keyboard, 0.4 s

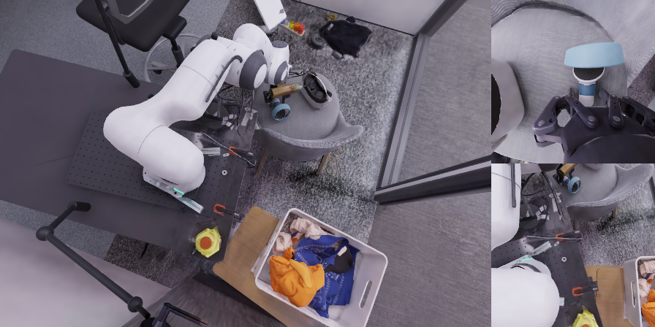R 162 1252 645, 7 95 -31, -97 -1 -25, 66. Camera 1094, 0 97 25, 100 0 0

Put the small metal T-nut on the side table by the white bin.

> a5 r60 w9 e2 x32
